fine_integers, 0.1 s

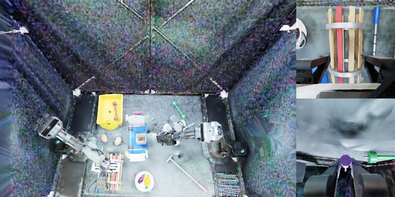R 107 -209 54, 40 -67 -63, 86 51 0, 16. L -157 224 150, -16 -2 -99, 1 100 -2, 61. Camera -225 -6 1236, 45 2 -89, 2 -100 -1
10750,-20867,5419,11412,20072,-5468,1577,-15683,22399,14967,-189,-29811,300,6104

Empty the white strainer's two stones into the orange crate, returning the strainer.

10948,-21440,4310,11282,19856,-5663,0,-15691,22389,14980,-162,-29805,304,6166
